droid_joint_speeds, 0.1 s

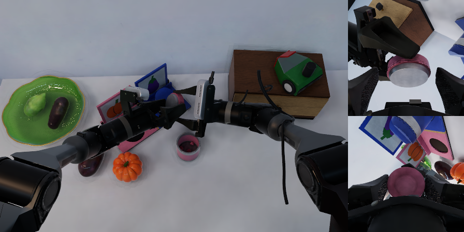R joints 16 124 -73 -73 -55 5, 438 3 146, 34 91 -25, -78 12 -61, 64. L joints -17 116 -58 50 -54 -69, 430 19 156, 54 -82 -20, 57 53 -63, 85. Camera 3 2 855, 49 1 -87, -1 -100 -2

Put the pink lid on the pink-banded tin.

[-0.01, 0.00, -0.01, -0.02, 0.00, 0.02, 0.52, 0.13, -0.16, 0.27, 0.08, -0.12, 0.03, 0.15]
